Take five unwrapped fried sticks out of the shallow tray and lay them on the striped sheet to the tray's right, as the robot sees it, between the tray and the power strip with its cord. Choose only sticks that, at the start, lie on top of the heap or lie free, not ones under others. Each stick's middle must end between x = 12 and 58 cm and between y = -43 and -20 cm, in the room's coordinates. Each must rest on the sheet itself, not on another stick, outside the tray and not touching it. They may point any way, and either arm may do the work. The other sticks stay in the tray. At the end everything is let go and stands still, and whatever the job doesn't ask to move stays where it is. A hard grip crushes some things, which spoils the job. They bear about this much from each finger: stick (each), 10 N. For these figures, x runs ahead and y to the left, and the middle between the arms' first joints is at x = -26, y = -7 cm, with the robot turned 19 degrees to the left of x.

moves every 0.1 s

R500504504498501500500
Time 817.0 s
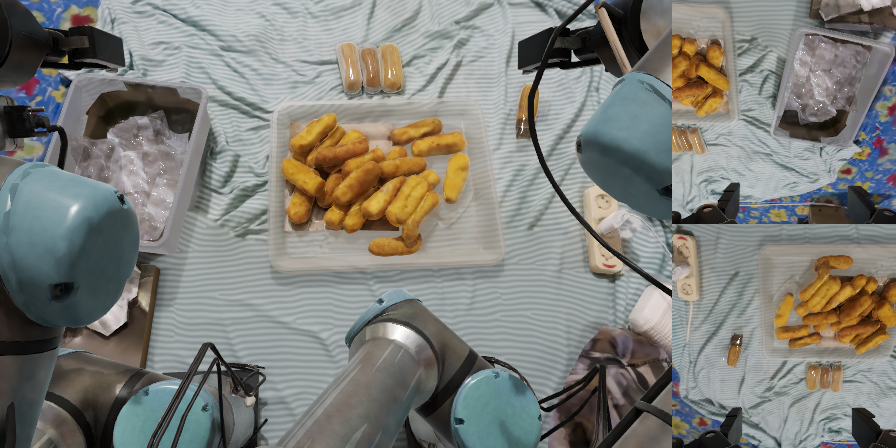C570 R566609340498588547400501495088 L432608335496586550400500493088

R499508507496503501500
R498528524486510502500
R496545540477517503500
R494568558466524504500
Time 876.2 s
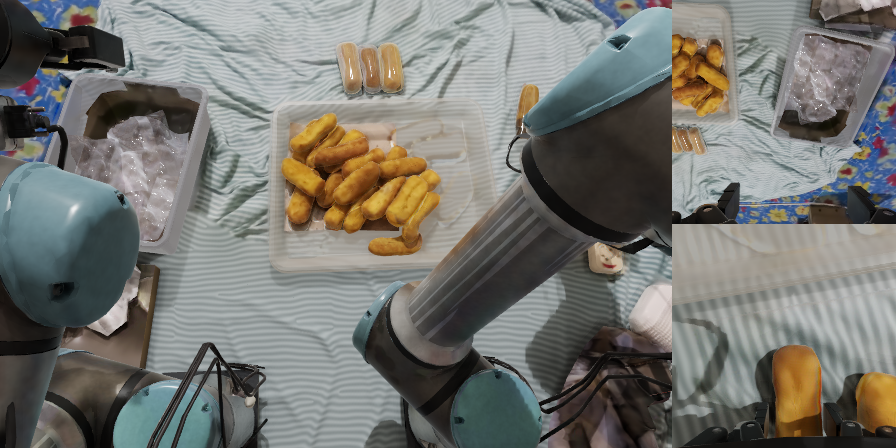C570 R614724353500600500512500599048 L432608335496586550400500493088

hold
hold
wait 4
R501495501
R501490501
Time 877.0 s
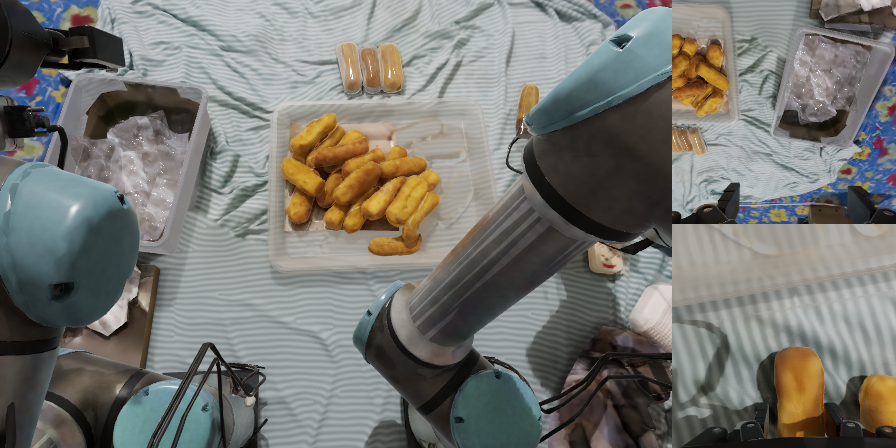C570 R614725353499600500512500599048 L432608335496586550400500493088

R500472501
R499454502
R487442505500497499536
R475435508499494499536
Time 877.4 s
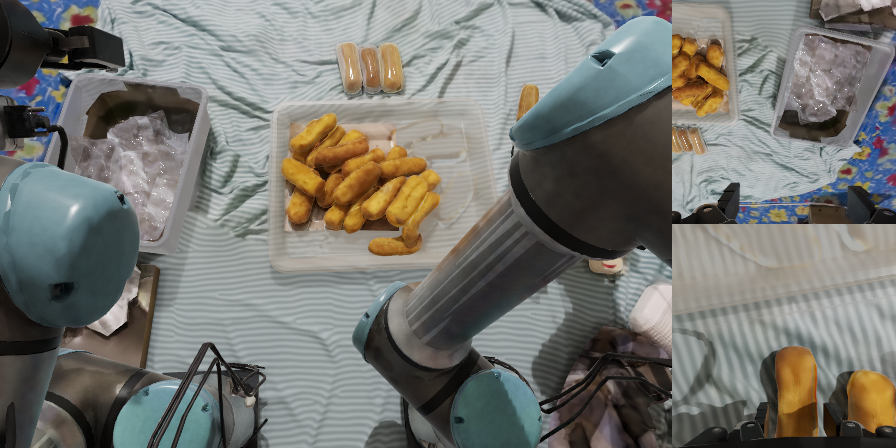C570 R613716353499600500511500599048 L432608335496586550400500493088

R451446515499489499536
R431458521498485500536
R414473526498481500526
R402485529498479500512
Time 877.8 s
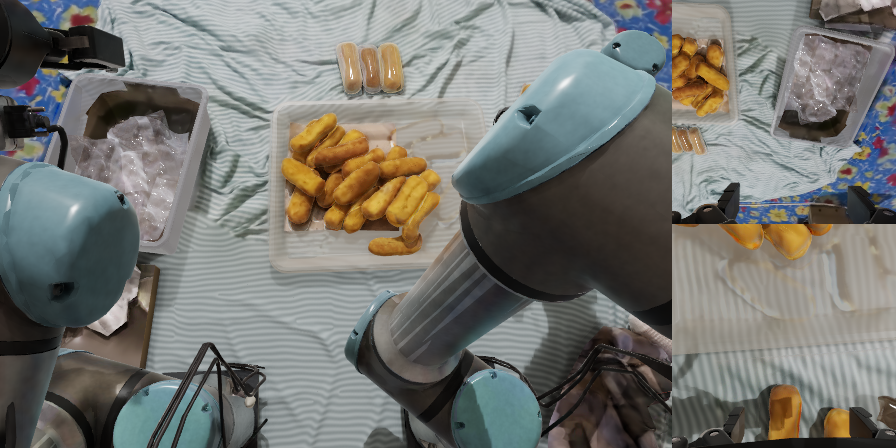C570 R598705358499600498500502600084 L432608335496586550400500493088

R396492531498478500500
R392496531498477500500
R391497532498477500500
R390498532497477500500
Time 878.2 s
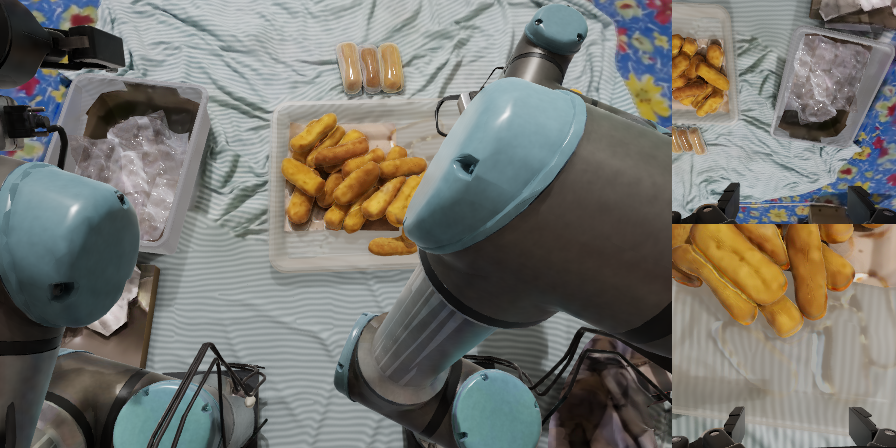C570 R573704365499600497481503598084 L432608335496586550400500493088

R389499532497476500500
R389499532497476500500
R388500532497476500500
R388500532498476500500
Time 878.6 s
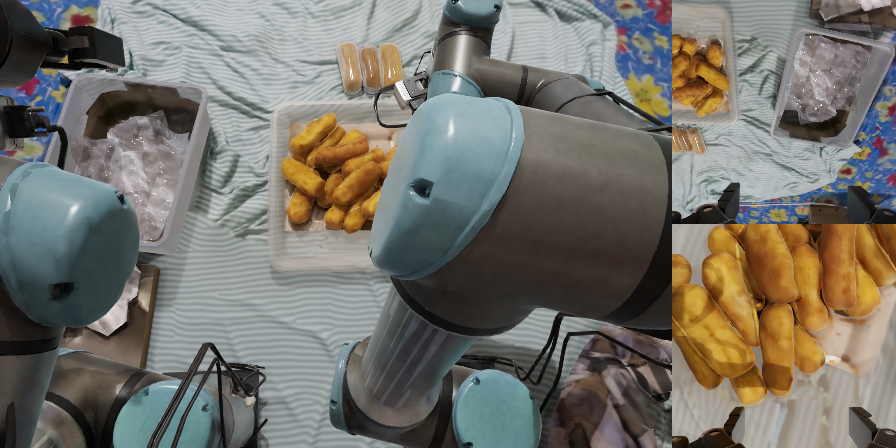C570 R546704372500600494462506592084 L432608335496586550400500493088

R388500532498476500500
R388500531498477500500
R389500531498477500500
R389500531497477500500
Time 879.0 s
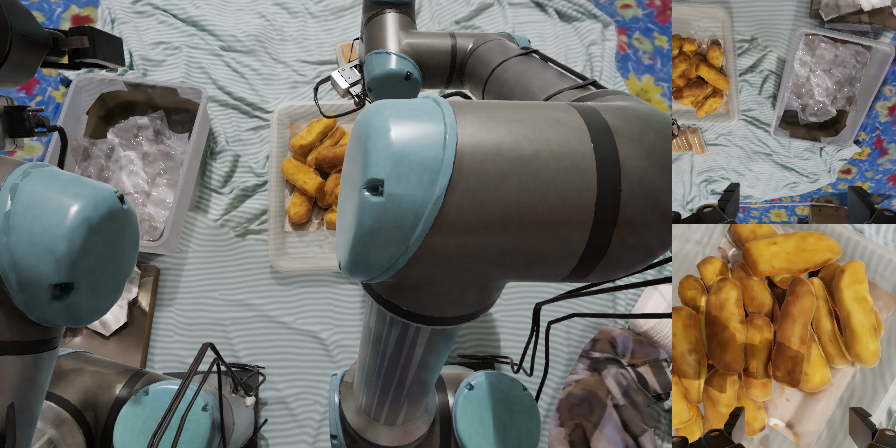C570 R520704380501600492445507583084 L432608335496586550400500493088

R397501529498478500500
R404502527498480500500
R426505520498484500500
R446508515499489500500
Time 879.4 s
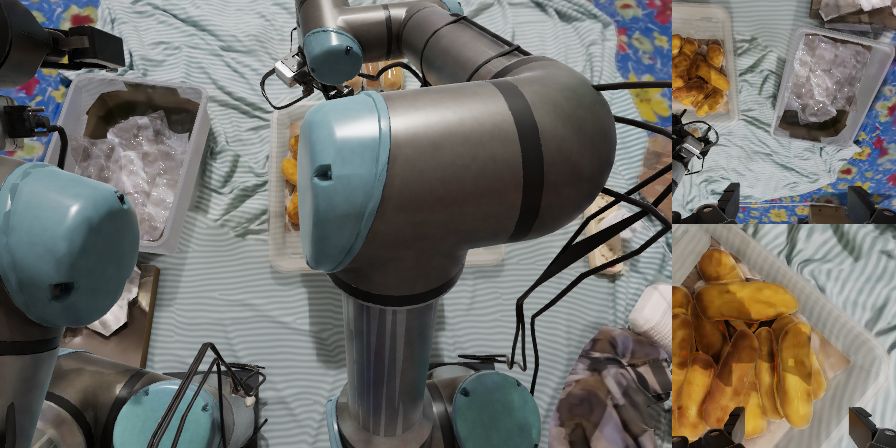C570 R497704386503600491432509573084 L432608335496586550400500493088

R467507509499493500500
R481505505500496500500
R490503503
R495502501
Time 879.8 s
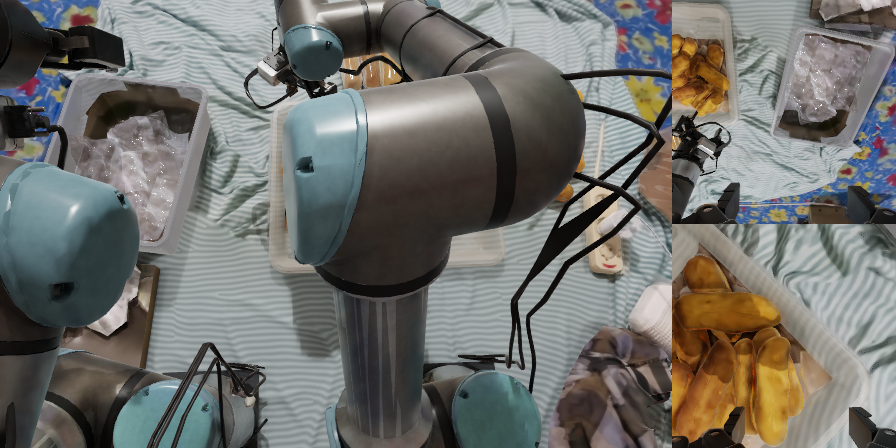C570 R491706387503599490429509570084 L432608335496586550400500493088

R497501501
hold
hold
hold
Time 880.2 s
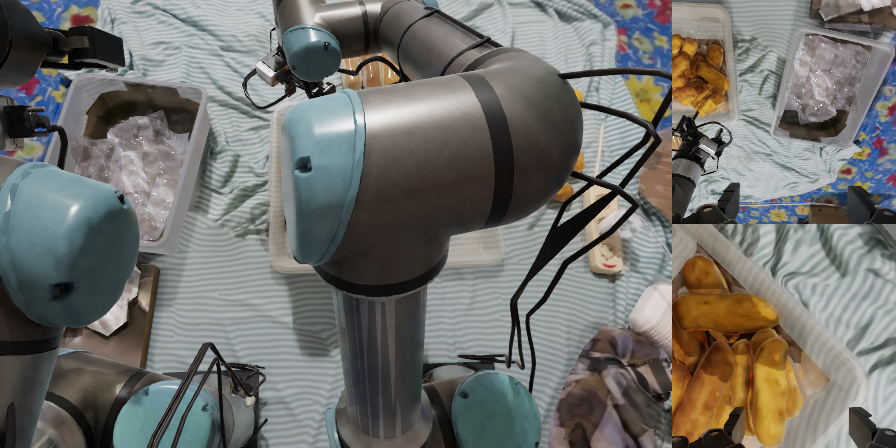C570 R491706387503599491429509569084 L432608335496586550400500493088

hold
hold
hold
R500499497498501499483
R499498493497501499483
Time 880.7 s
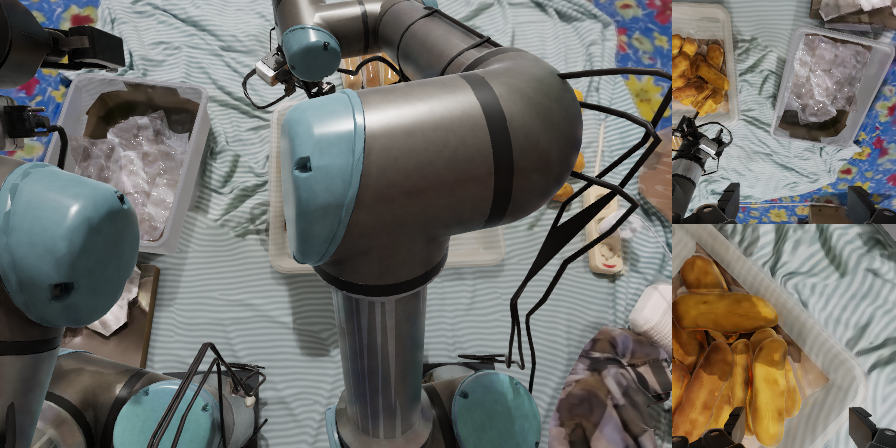C570 R490706387503599490429509569084 L432608335496586550400500493088

R496497487495502497483
R494497481493502495490
R492497477492503494493
R492497475491503493500
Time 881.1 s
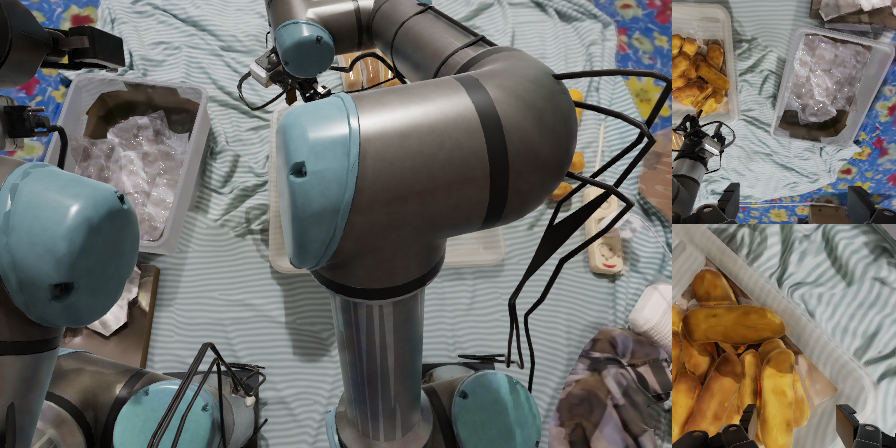C570 R489705383507599485430515570067 L432608335496586550400500493088

R493504475492503494480
R495511476493502495480
R498522480495502496480
R501531483497501498490
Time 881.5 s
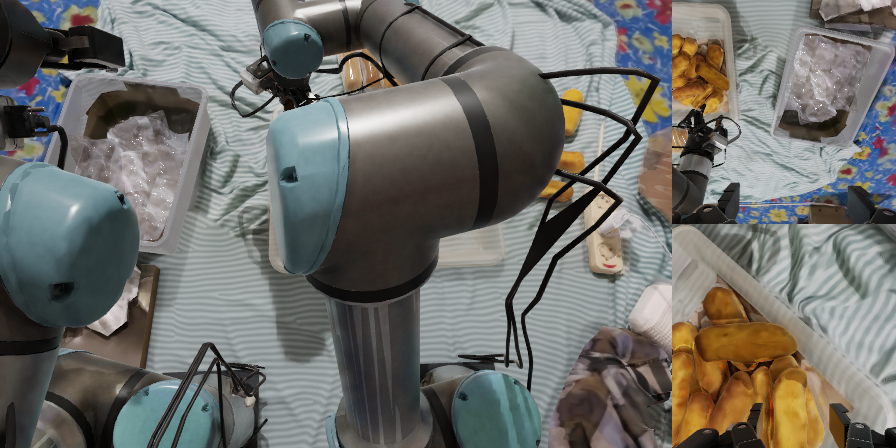C570 R488707378511597480432522570052 L432608335496586550400500493088

R503536485498501499490
R504538488
R503531491
R503524493
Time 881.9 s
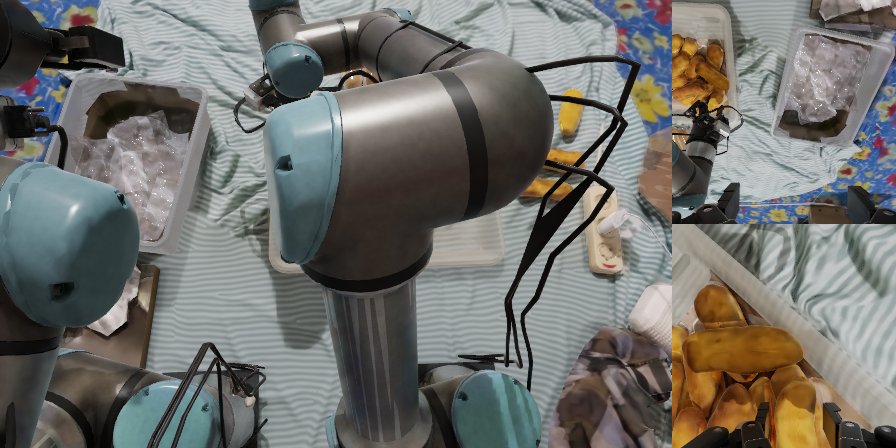C570 R489715375511597479433523570047 L432608335496586550400500493088

R502515495
R502509497
R501505498
R501503499
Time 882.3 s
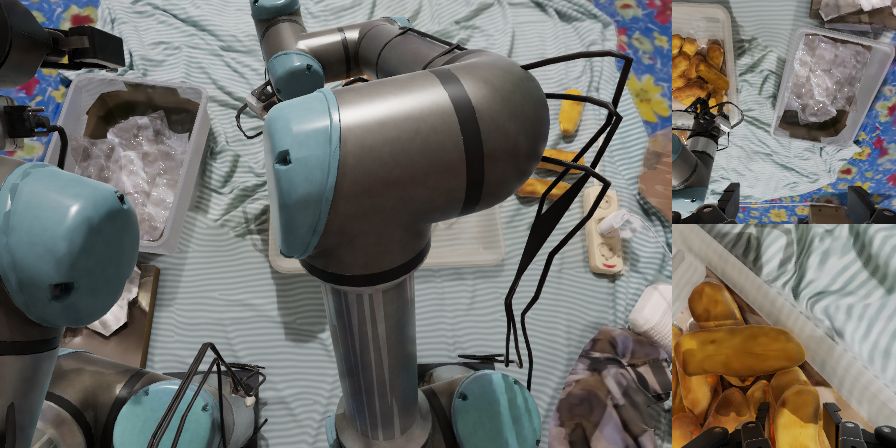C570 R489718375511597479433523570047 L432608335496586550400500493088

hold
hold
hold
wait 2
R500499500500500500495
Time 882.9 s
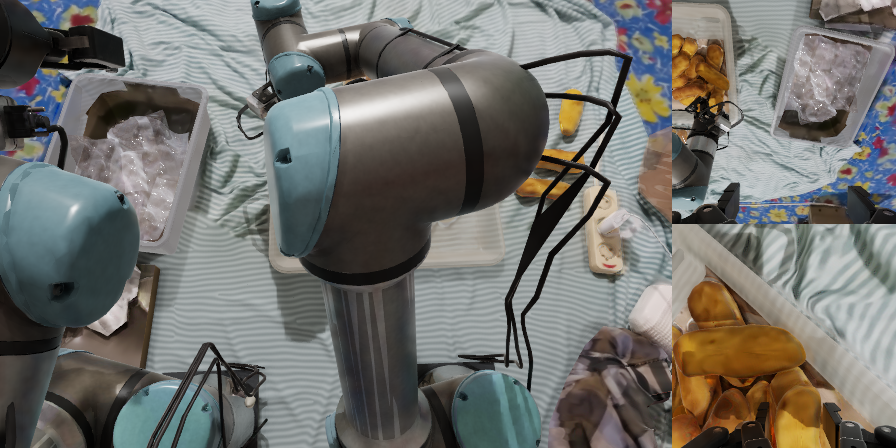C570 R489719374511597478433523570047 L432608335496586550400500493088

R500498500500500500495
R500499500500500500495
hold
hold
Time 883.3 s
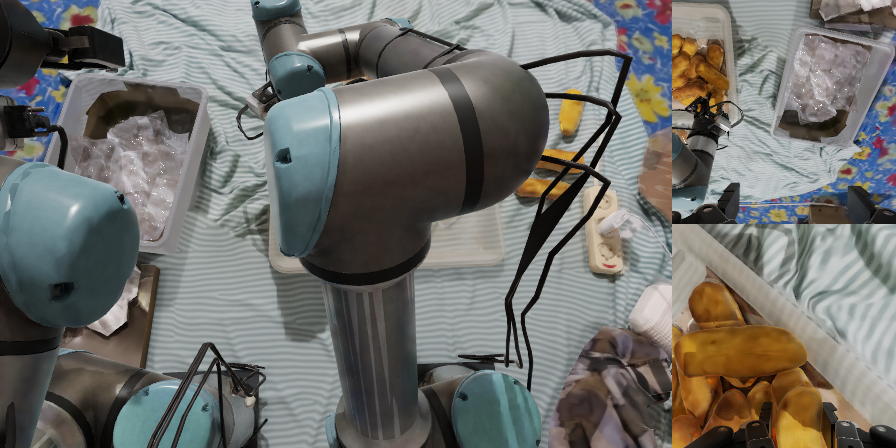C570 R489719374511597478433523570042 L432608335496586550400500493088

hold
R499499501500500500495
R499499501500500500495
R499499500500500500495
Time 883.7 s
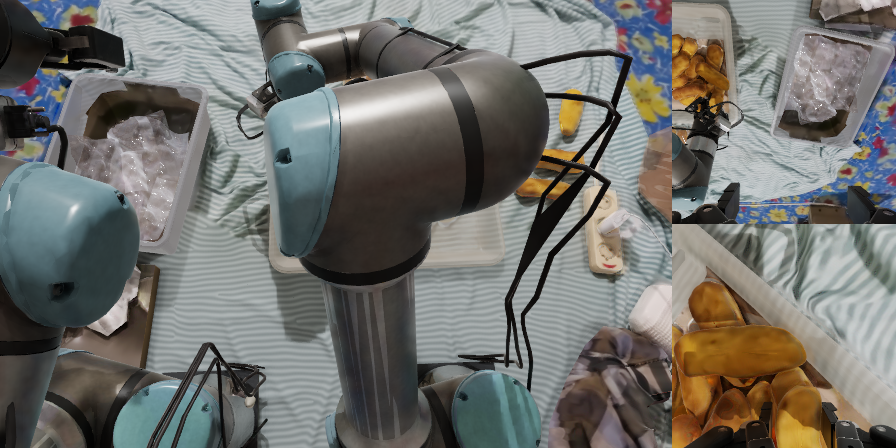C570 R489718374511597478433523570040 L432608335496586550400500493088

hold
hold
hold
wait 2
R501500500500500500506
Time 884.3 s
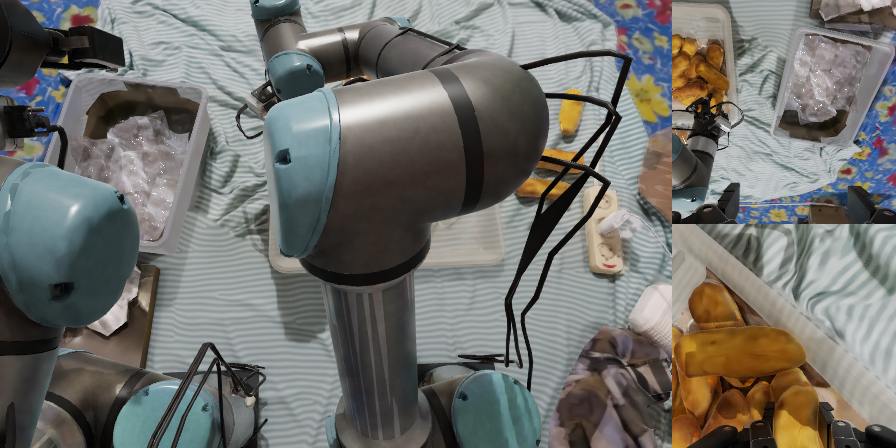C570 R489718374511597478433523570037 L432608335496586550400500493088

R501500500500500500506
R501500500500500500506
R501501500500500500506
hold
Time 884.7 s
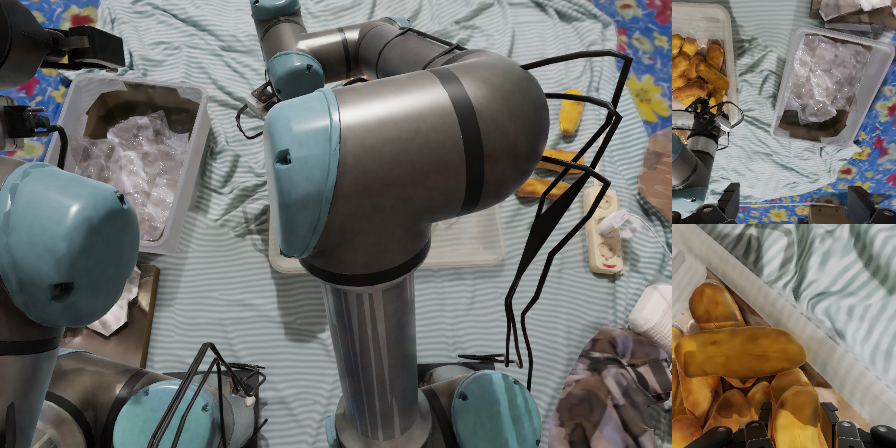C570 R489718374511597478433523570043 L432608335496586550400500493088

hold
R500500500500499500507
R500500500500499500507
R500500500500500500507
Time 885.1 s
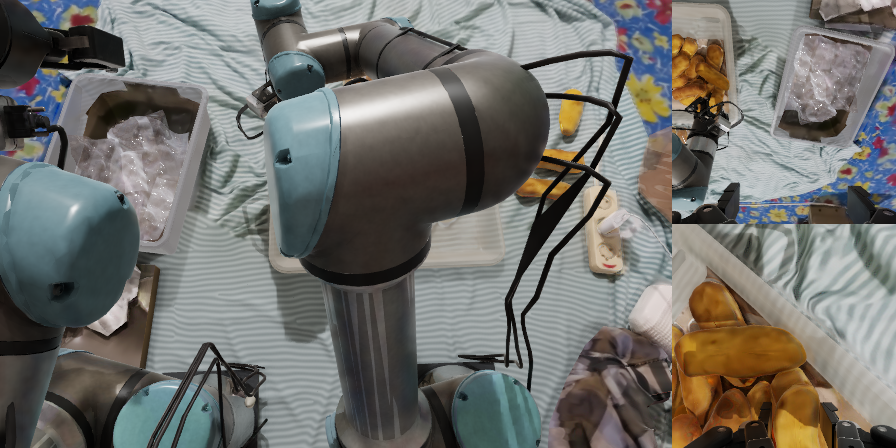C570 R489718374511597478433523570045 L432608335496586550400500493088

R500500500500500500507
hold
hold
R500500500500500500495
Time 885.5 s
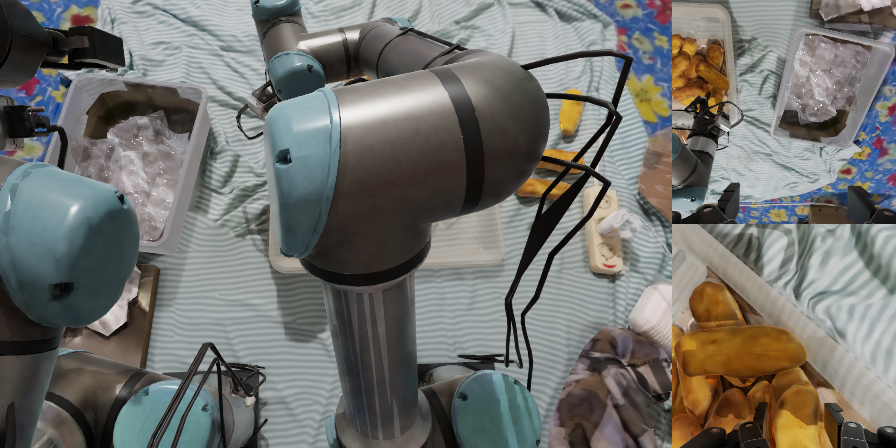C570 R489718374511597478433523570050 L432608335496586550400500493088

R500500500500500500495
R500500500500500500495
hold
hold
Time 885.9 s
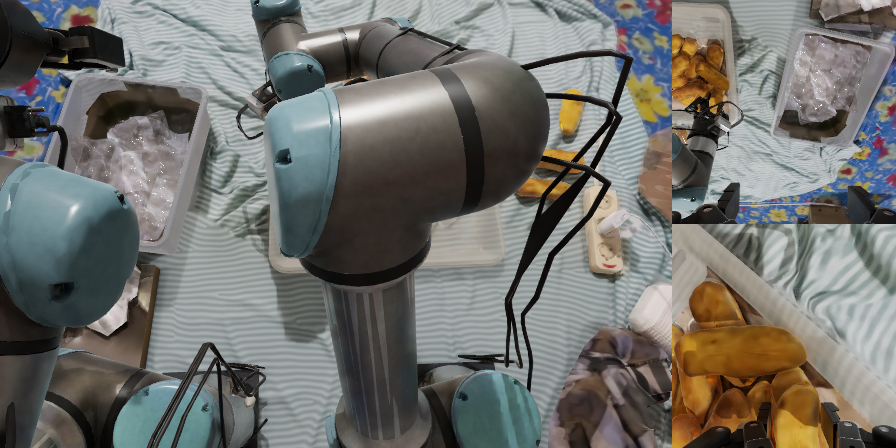C570 R489718374511597478433523570045 L432608335496586550400500493088

hold
R500500500500500500492
R500500500500500500492
R500500500500500500492
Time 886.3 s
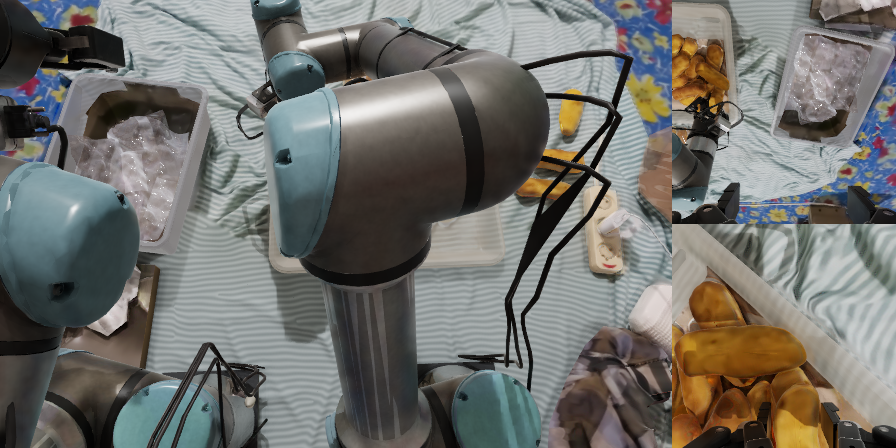C570 R489718374511597478433523570042 L432608335496586550400500493088

hold
hold
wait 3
R499495501
R498489502
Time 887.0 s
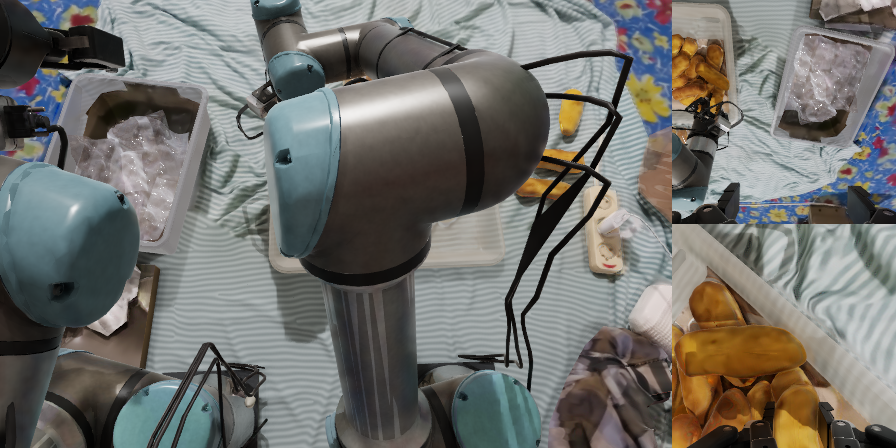C570 R489718374511597478433523570037 L432608335496586550400500493088

R497473506
R495456511
R494455511
R495458510
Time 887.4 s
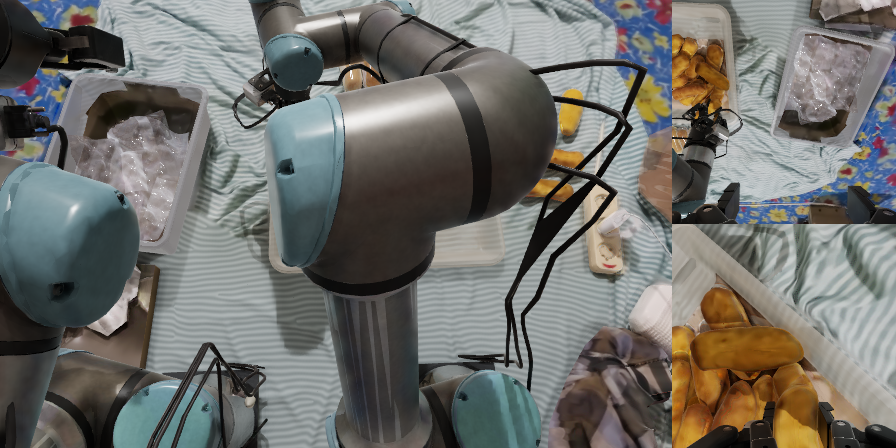C570 R488710376511597478433524570037 L432608335496586550400500493088

R496471507
R497481504
R498489503
R499494501
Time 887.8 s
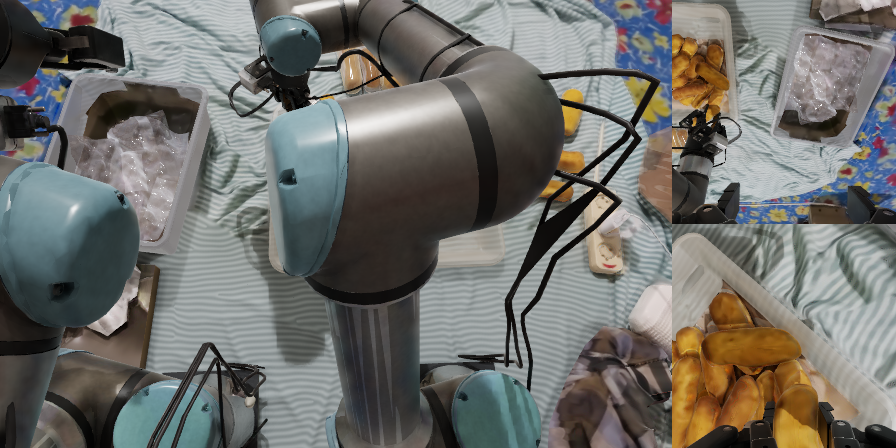C570 R488705377511597478433524570037 L432608335496586550400500493088

R499497501
R499498501
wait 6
R504498498500501500500
R508495497500502500500
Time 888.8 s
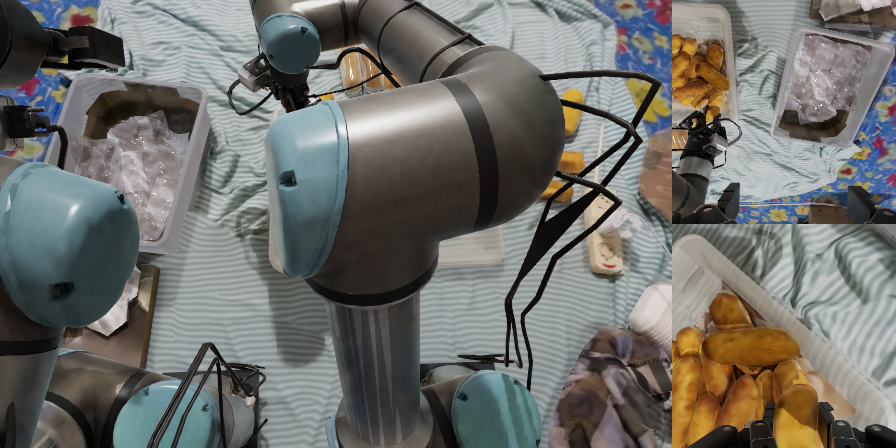C570 R487704378511597478433523570037 L432608335496586550400500493088

R528494489502506500500
R547495482503510500500
R571497473504515500500
R588498466505519500500
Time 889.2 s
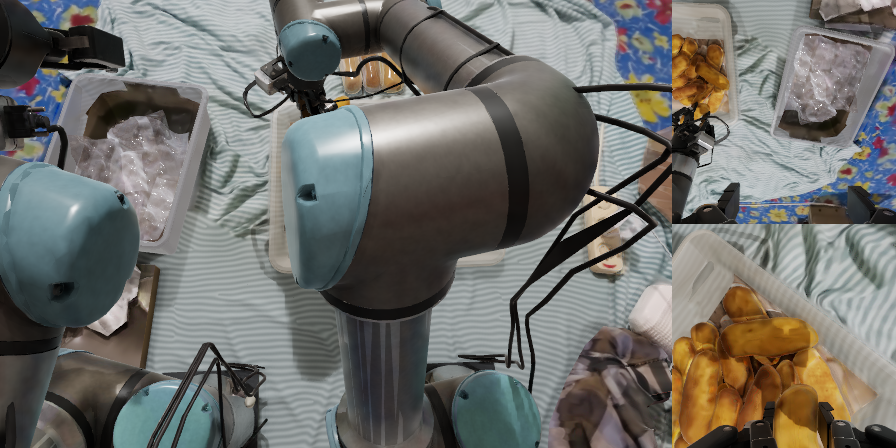C570 R497703374509598480438521575037 L432608335496586550400500493088

R601500461506522500500
R607501458507523500500
R611501456507524500500
R612501455507524500500
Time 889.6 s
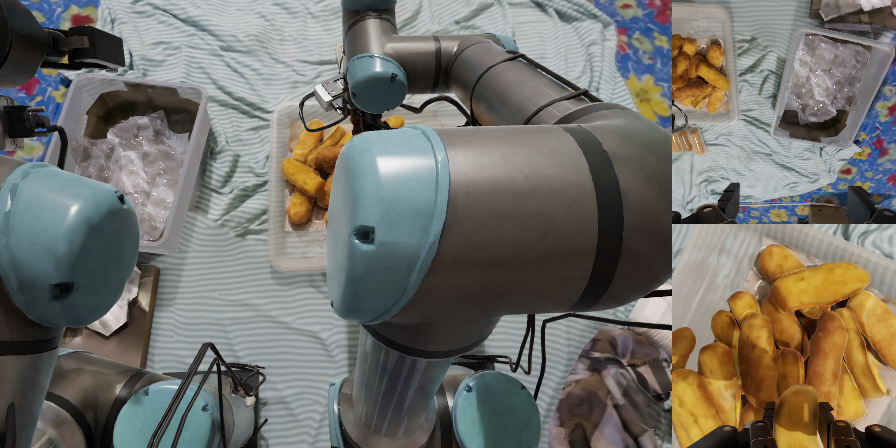C570 R522702366505599484453517587037 L432608335496586550400500493088

R612501455507525500500
R612501455507525500500
R613501454507525500500
R612501454507525500500
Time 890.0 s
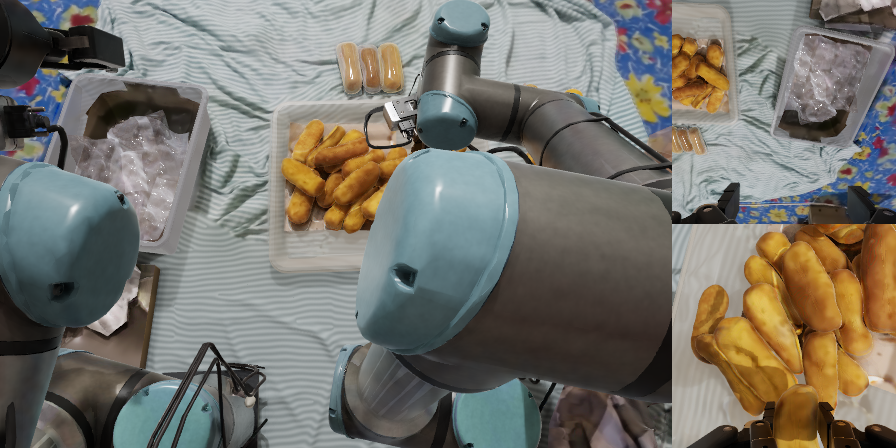C570 R550702356502599489472511595037 L432608335496586550400500493088

R612502454507524500500
R612503454507524500500
R612511455507524500500
R612518455507524500500
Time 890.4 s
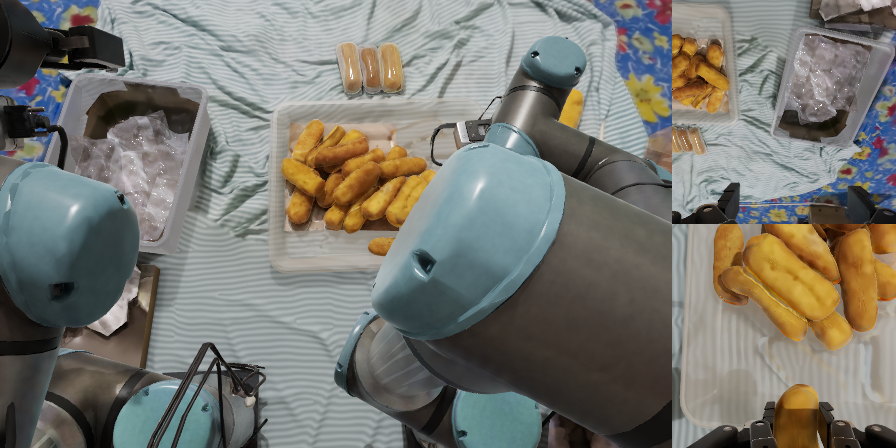C570 R577703346500600495492505600037 L432608335496586550400500493088

R600534459506522500500
R589548463505519500500
R564556472503514500500
R543559480502510500500
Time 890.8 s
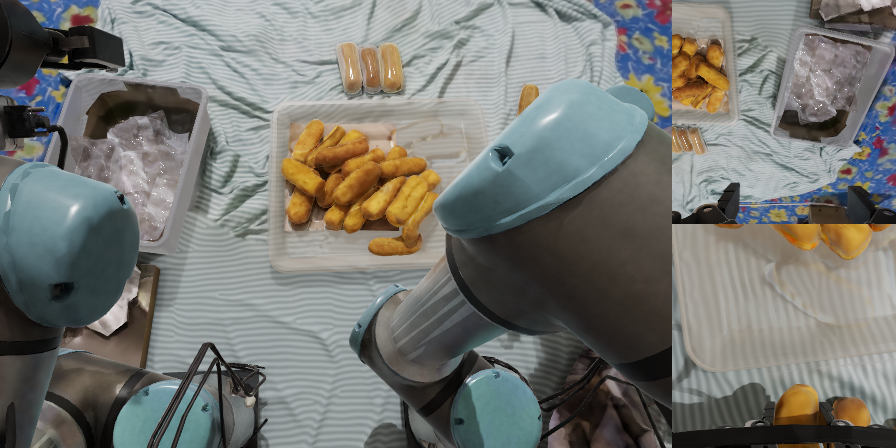C570 R599713338500600499508501600037 L432608335496586550400500493088

R524548488501506500500
R512537493501503500500
R505524496
R502514497
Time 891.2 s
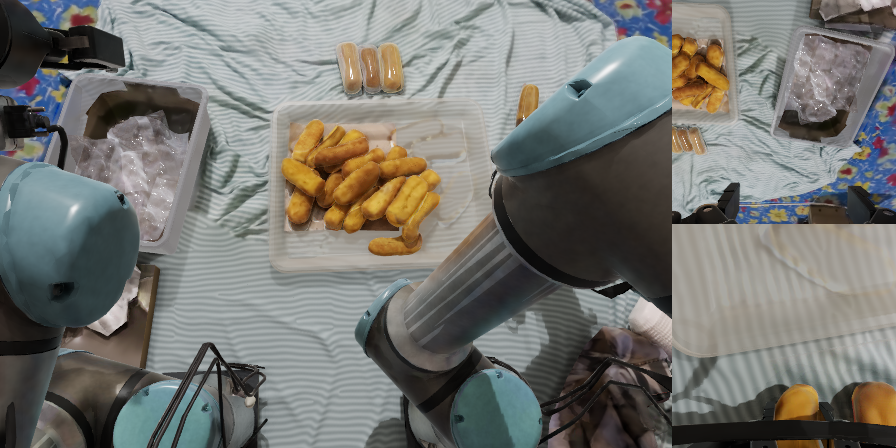C570 R604722337500600500512500599037 L432608335496586550400500493088

R501508498500500501508
R500504498500500501508
R500503498499500501508
R499502498499500500508
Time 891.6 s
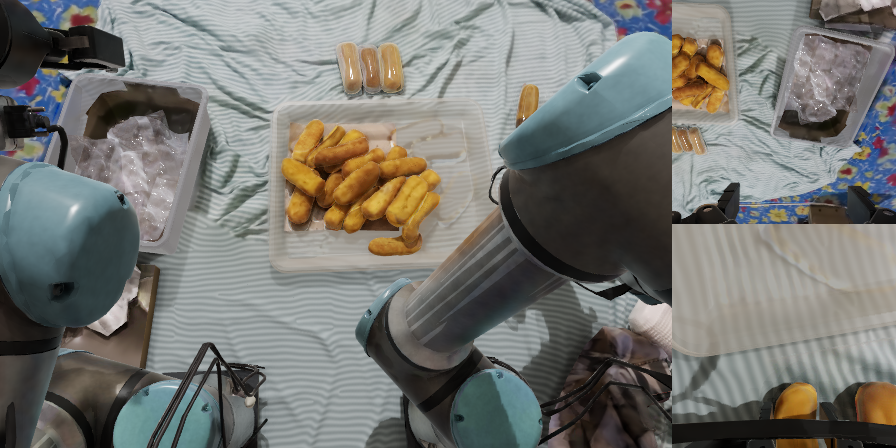C570 R604723336500600500512500599043 L432608335496586550400500493088

R499502499
hold
hold
hold
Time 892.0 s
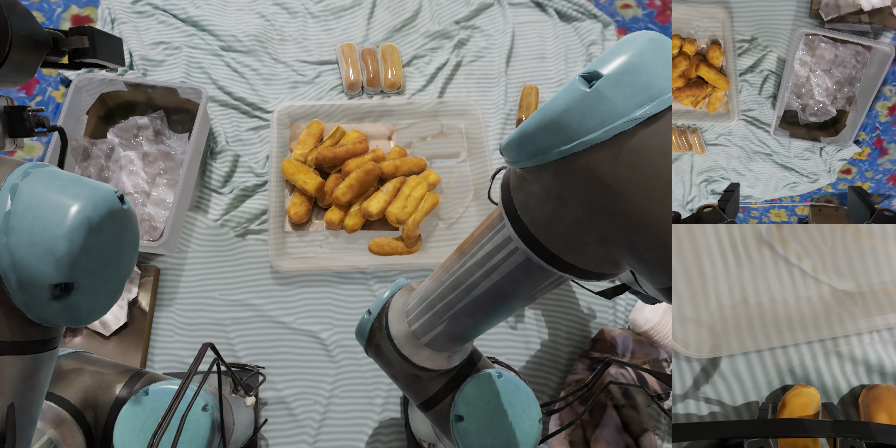C570 R603724336500600500512500599045 L432608335496586550400500493088

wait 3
R501495500
R500491500
R499473500
R499456500500499500500
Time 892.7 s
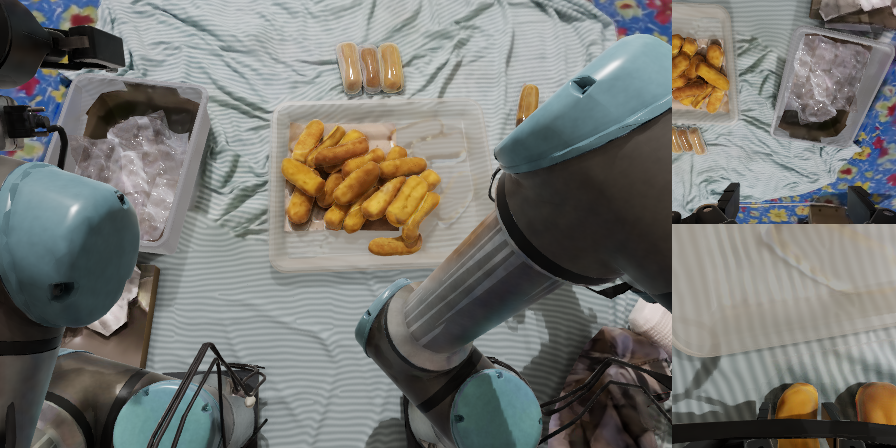C570 R604721336500600500512500599045 L432608335496586550400500493088

R487445502500493501540
R475439504499486501540
R450450508497472502540
R429463511495461503540
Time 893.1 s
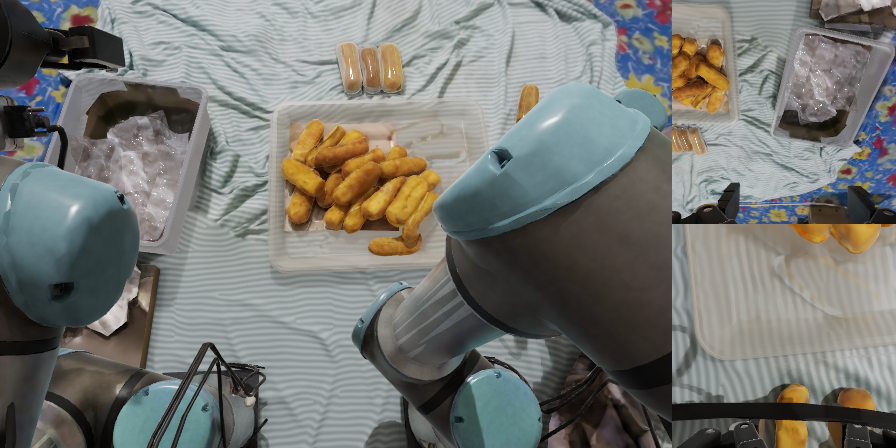C570 R598708337500600499501501600062 L432608335496586550400500493088

R412477514493450503532
R400487515492444504518
R394493516491440504505
R390497516491438504500
